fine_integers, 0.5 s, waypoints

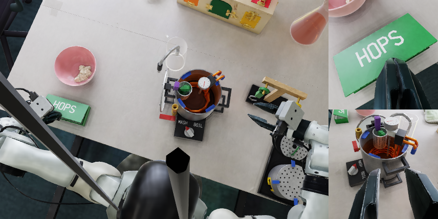R 306 -137 211, 13 90 -42, 99 -14 0, 26. L 111 383 72, 54 -26 -80, -42 -91 1, 0. Camera 87 24 936, 18 7 -98, 38 -92 0
30619,-13680,21069,-16451,-14244,-10546,2579,11058,38279,7202,27842,-6179,9269,0

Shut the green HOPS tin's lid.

30587,-13660,21074,-16435,-14246,-10556,2590,9581,38521,5335,28067,-6089,8976,0
